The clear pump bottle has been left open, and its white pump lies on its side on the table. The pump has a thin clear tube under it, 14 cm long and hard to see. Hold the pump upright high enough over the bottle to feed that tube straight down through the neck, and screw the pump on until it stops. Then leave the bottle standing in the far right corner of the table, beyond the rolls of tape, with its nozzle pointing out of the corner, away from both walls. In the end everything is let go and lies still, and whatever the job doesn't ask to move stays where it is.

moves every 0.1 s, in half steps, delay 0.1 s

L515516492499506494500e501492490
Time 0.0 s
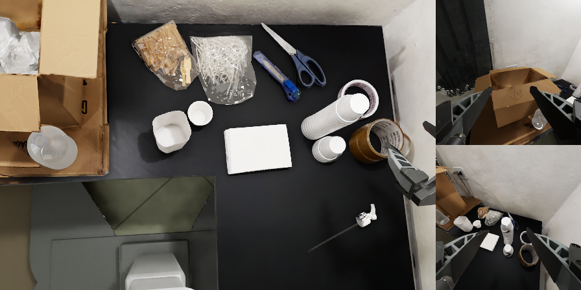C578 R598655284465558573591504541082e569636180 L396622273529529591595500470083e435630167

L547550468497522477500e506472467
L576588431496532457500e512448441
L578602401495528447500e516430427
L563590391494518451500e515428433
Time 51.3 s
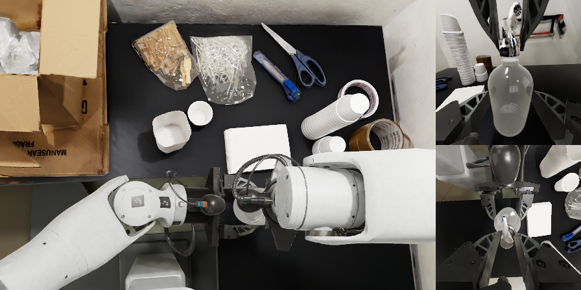C578 R551694256501600499503501600026e613579254 L554711256597524500500500400068e442647217

hold
L498500498500500500514
L498500498500500500514
L488492498500500500512
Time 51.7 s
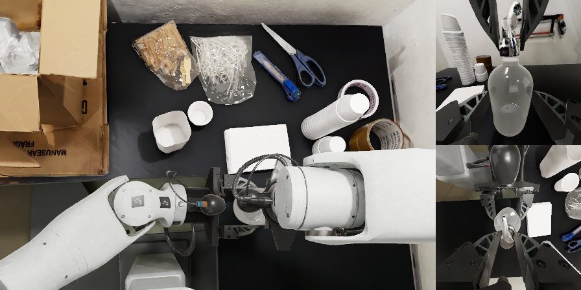C578 R551694256501600499503501600026e612579254 L554712256597524500500500400074e441647217

Re484480526 L484480502
Re480476532 L478478501
R504500503 L476478501
L476478501
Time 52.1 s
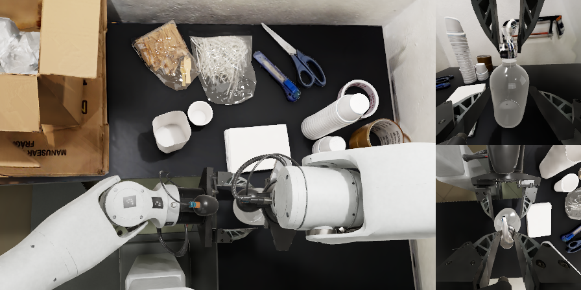C578 R551694257500600500503500600026e610576258 L550709256597525500500500400081e437647215

Re480480526 L477478503
Re473472535 L478478501
L476476501
R504500499 L476478501
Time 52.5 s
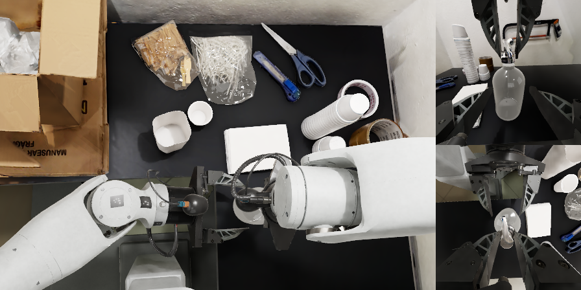C578 R550694256500600499503501600026e608573261 L545706256597525500500500400081e432645213

L476478501
Re469472534 L478478501
Re462466541 L478476501
R505496505 L476476501
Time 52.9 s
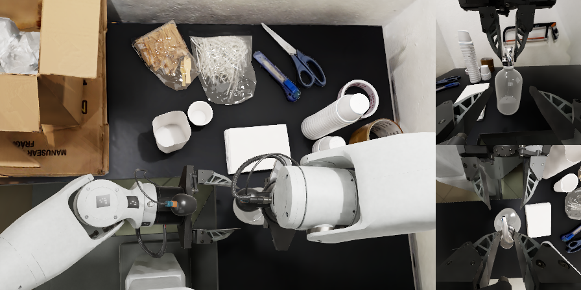C578 R550694256500600499503501600026e605571264 L540703256597525500500500400081e426643212

R503490510 L476478501
R500486514e478466517 L476478501
R500486514e473462521 L478478501
R502486516 L480480501
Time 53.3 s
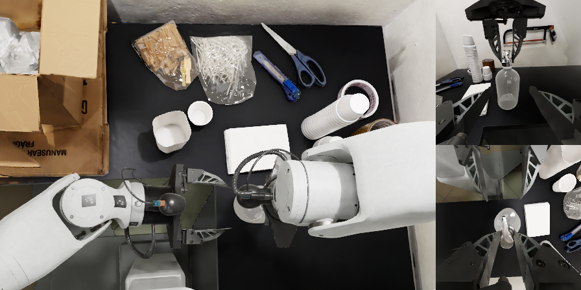C578 R551692258500600499503501600026e602566267 L535700256597525500500500400081e422641211

R500486512 L482480500
R499488508 L486482500
R501474524 L462468501
R500460542e482442498 L439452500
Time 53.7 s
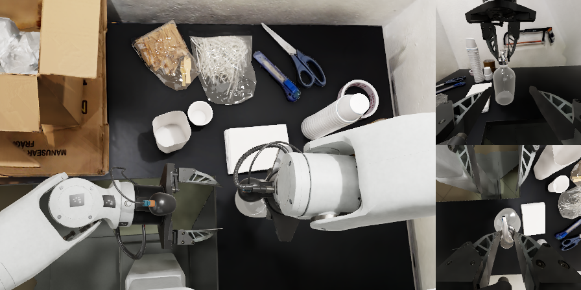C578 R551690260500600499503501600026e600562267 L531697256597525500500500400081e418640210

R499470538e482454502 L455468502
R503488521 L486488498
L502492498
L502492498
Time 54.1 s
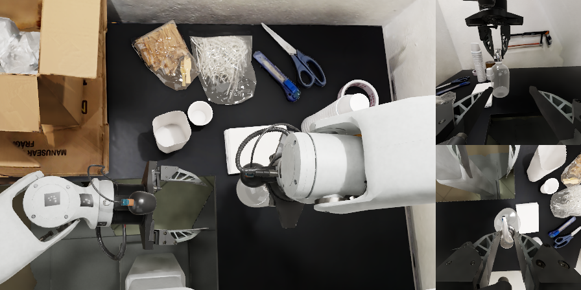C578 R550686265500600499503501600026e598556267 L524693256597525500500500400081e412636208

L502492500
L502492500
L502494500
L502496500
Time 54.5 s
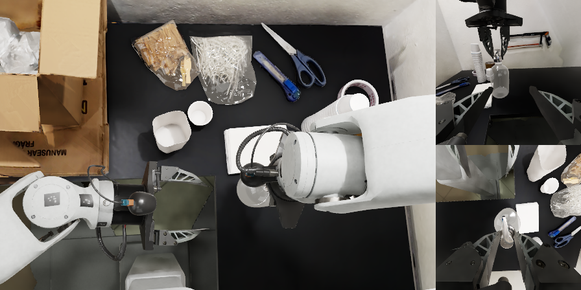C578 R551686265500600499503501600026e598556267 L524692256597524500500500400081e412636208

hold
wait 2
R502498502e502498498
R505494509502500502490e508494489
R511486520501502504490e517486476
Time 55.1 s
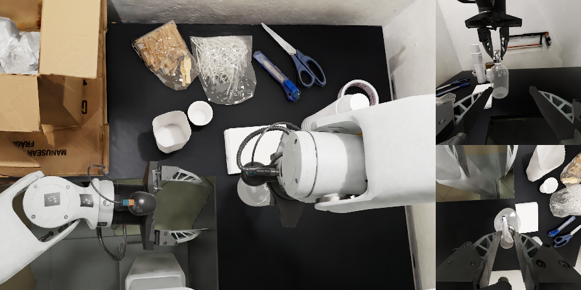C578 R551685266500600500503500600026e599555266 L524692256597524500500500400081e412636208

R516478528503504504490e527482463
R521470539505506505490e535480450
R523464541505504507490e538480439
R524458544505504511490e542484429
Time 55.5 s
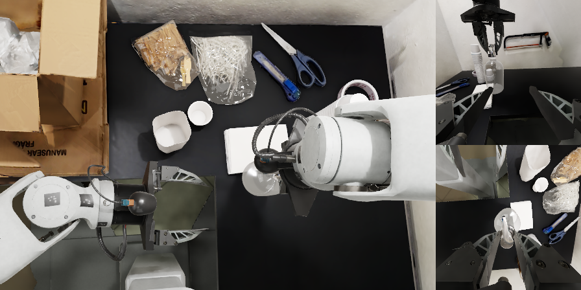C578 R555680272496600502505499600026e605552256 L524692256597524500500500400081e412636208

R523456541505504511490e545492421
R519454537506500513490e545504417
R512452532504498513490e544516415
R509454525504496513490e541530419
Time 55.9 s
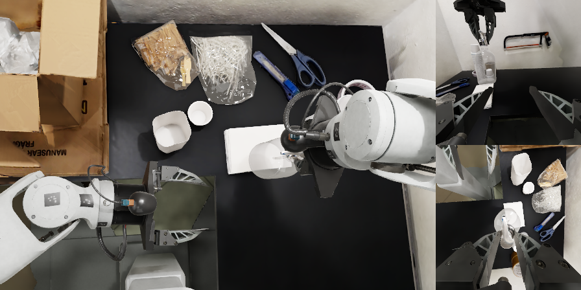C578 R558671278487599503505497600026e614553241 L524692256597524500500500400081e412636208

R503456525504492513490e536542424
R498460518502488512490e531554436
R494462517503484510490e525562447
R490466515503482508490e519568460
